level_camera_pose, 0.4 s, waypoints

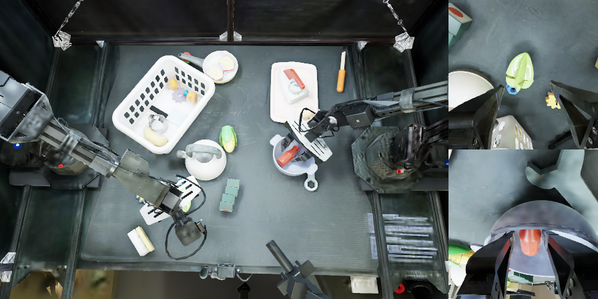R 185 897 289, -33 93 -13, 64 12 -76, 34. L -135 841 141, 3 100 7, -83 7 -55, 61. Camera 925, -1 95 32, 100 1 0
R546724322467593487564512424034 L466710285503600507417507445061

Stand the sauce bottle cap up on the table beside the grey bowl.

R546724322467593486565512425035 L466710285504600507417507445061
